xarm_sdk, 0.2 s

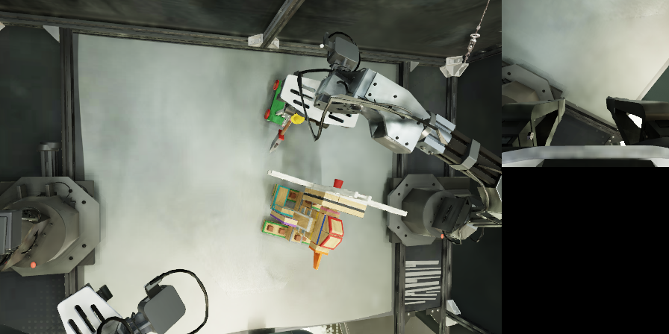R 240 -43 143, 4 -3 -100, 31 95 -1, 37. L -110 303 198, -5 -2 -100, -85 -52 5, 50. Camera 144 198 711, -3 -24 -97, 1 -97 24
right.set_servo_cartesian([240.2, -43.1, 143.1, -179.3, 2.5, 161.9])
right.set_gripper_position(571)
left.set_servo_cartesian([-110.2, 303.5, 198.0, 176.9, 0.8, -58.8])
left.set_gripper_position(778)

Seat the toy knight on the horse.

right.set_servo_cartesian([241.7, -43.4, 150.5, -179.4, -0.2, 161.9])
right.set_gripper_position(0)
left.set_servo_cartesian([-110.4, 303.5, 198.1, 176.8, 0.8, -58.8])
left.set_gripper_position(783)
